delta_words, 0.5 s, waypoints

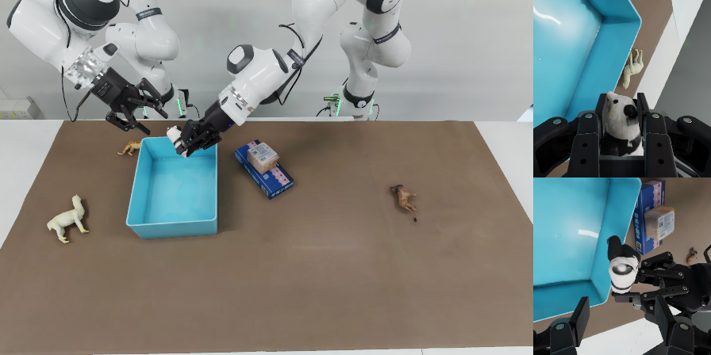R -271 590 595, 62 78 -10, 75 -56 34, 64. L -205 657 562, -74 57 -36, -42 -80 -42, 31. Camera 873, 2 81 59, 100 -3 0

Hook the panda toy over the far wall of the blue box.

R right 32 down 37 away 5 tipnear 5 cw 5 tipleft 4 close 1 L right 2 down 1 tipaway 1 close 31
